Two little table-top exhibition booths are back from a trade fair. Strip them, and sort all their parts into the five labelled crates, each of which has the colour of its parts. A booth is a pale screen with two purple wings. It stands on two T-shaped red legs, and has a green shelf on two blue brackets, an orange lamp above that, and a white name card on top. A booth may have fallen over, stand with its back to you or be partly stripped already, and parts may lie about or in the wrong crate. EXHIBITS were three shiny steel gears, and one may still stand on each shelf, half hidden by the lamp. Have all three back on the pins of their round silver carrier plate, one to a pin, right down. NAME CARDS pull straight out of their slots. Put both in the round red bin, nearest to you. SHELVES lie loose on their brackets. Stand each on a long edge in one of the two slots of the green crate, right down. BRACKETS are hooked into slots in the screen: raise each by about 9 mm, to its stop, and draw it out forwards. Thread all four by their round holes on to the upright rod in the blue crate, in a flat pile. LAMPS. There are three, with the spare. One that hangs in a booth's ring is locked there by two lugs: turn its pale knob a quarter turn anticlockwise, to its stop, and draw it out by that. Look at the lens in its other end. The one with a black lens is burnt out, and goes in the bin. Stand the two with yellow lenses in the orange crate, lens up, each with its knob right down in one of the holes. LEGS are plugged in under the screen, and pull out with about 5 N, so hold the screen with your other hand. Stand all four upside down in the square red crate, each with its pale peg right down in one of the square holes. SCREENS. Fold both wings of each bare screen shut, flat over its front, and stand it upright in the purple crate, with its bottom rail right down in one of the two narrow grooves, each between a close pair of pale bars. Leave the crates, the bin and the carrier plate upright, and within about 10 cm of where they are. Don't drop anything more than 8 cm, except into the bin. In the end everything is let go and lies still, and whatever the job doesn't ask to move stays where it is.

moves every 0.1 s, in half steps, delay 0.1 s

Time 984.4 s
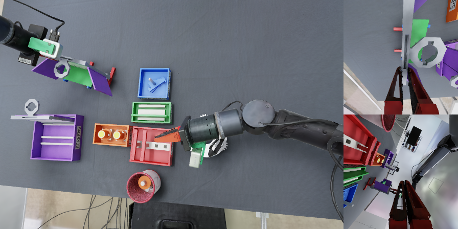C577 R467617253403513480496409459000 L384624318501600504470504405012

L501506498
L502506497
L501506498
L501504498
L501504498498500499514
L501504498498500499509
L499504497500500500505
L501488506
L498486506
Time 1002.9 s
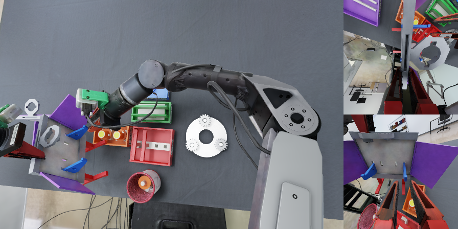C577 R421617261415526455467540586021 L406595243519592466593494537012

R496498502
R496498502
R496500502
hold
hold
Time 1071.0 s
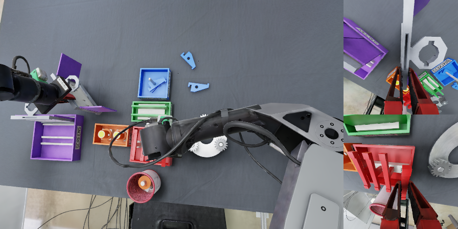C577 R465650244483598492598517493012 L392635285495599509577498564012

R507504493
R504504498498500496490
R502504501495500492490
R501504503492498490490
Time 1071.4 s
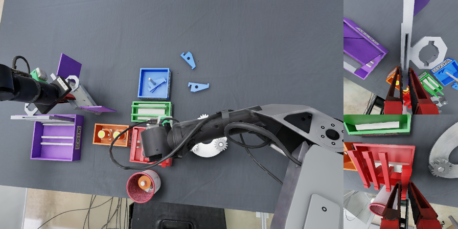C577 R465650244483598491598517493012 L392635285495599509577498564012

R503504502494498491490
R501502503494500491490
R500504504490500489490
R500506507489500488490
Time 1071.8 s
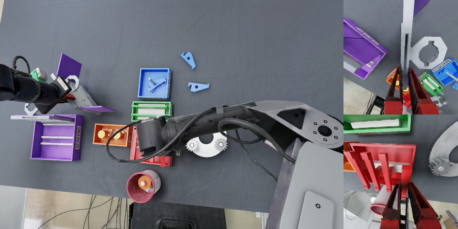C577 R465650245487598486599512492012 L392635285495599509577498564012

R499506509489498488490
R500502504494498491490
R500502504494498491490
R500504504490498489490
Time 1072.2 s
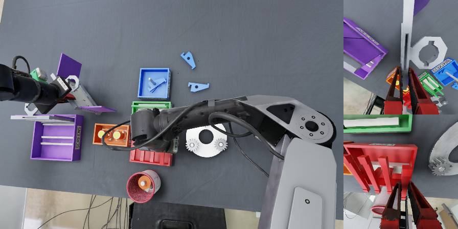C577 R464651245492598480599507492012 L392635285495599509577498564012

R498506506489500488490
R501506506492500490490
R501506503494498494490
R500508500
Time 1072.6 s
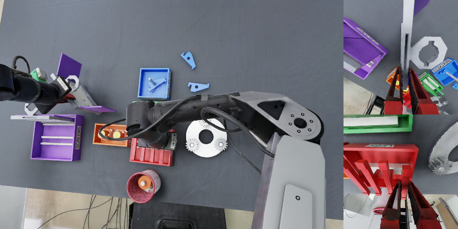C577 R463652246496597474600502492012 L392635285495599509577498564012

R502510501
R503512499
R503514499498500496490
R503510499
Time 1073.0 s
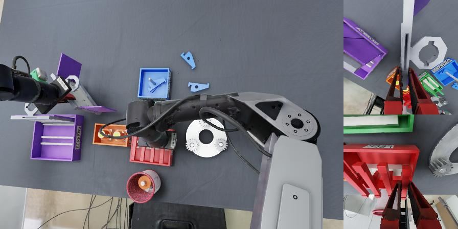C577 R463654246497596474600501491012 L392635285495599509577498564012

R504506500
R504502500
R504502500
R503502499
R504502500
R503502499
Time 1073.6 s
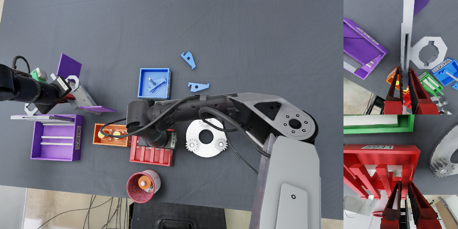C577 R463654246498596473600500492012 L392635285495599509577498564012

hold
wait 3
L499506502
L500514504498498499490
L501514503
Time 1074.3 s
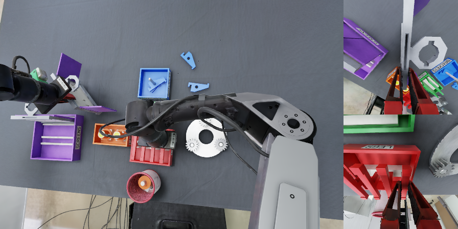C577 R463654246498596473600500492012 L392635285494599509577499564012

L500514500
L502508501
L502504504
L502502504501500498514
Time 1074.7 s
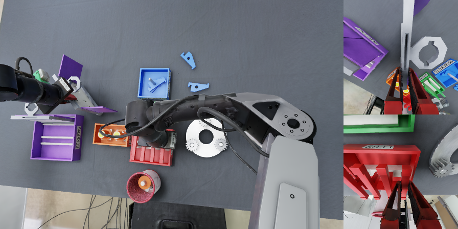C577 R463654246498596474600500492012 L391637285494600508576499565012

L503500502501500498507
hold
hold
hold
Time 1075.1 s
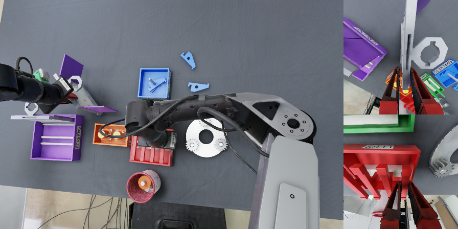C577 R463654246498596473600500492012 L392637285495600508576499565018

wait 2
L496498500491500492500
L493496500481498485500
L489494502472496480500
L490492505472496477500
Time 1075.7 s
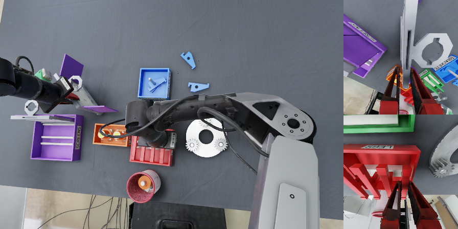C577 R463654246498596473600500492012 L392638285504600496578499563018

L494494506473496478500
L499496502475496479500
L501498503486496489500
hold
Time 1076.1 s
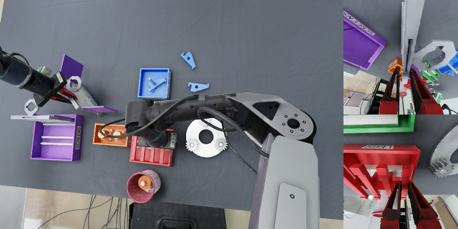C577 R463654246498596473600500492012 L391637286517597481576499565018

hold
L502498497
hold
hold
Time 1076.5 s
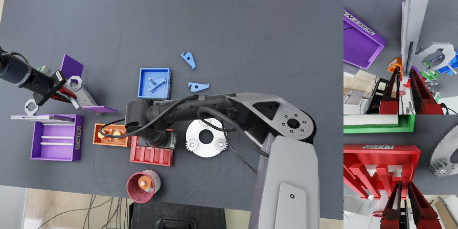C577 R463654246498596473600500492012 L391637285517597481576499565018

hold
L500500500500500500481
L500500500500500500481
L500500500500500500489
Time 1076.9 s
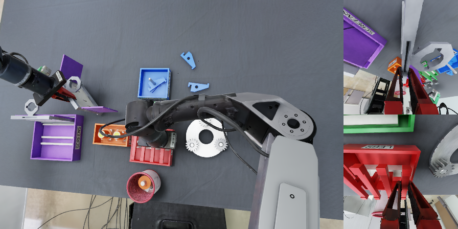C577 R463654246498596473600500492012 L391637285517597481576499565012

L500500500500500500489
L500500500500500500489
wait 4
R501502498500500500514 L498476499
R501502498500500500507 L496454500
R501478506 L504424486502504501490
R500450519 L515404472502506501490
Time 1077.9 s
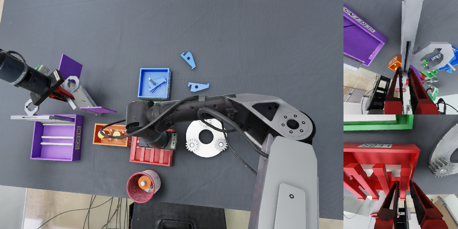C577 R464654245499596472600499493019 L392630284518596480577500564012

R497422546501504503500 L533400448500512500490
R490408567498506506500 L546404432500518500490
R481400590491512511481 L552408422500522500490
R472394596484516514481 L553412420500520500490
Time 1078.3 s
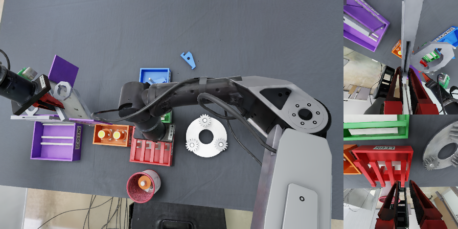C577 R463637256494592462599502487003 L402610268516596475584500555012

R461390594474524519493 L555416417501522498490
R448388585464528522500 L556418415501522498490
R439396573457534527500 L560422413500522500490
R433404557451536528500 L561426411500522500490
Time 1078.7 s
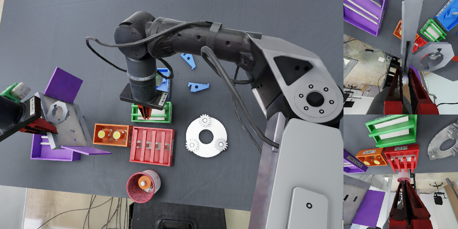C577 R456619270472578444594510468000 L412596252513595471590501544012

R433418538446536529500 L562432409500524500490
R431430527445536531500 L560436410501524498490
R432440518443536530500 L550448425501520498490
R432446514444538528500 L539460442502514501490
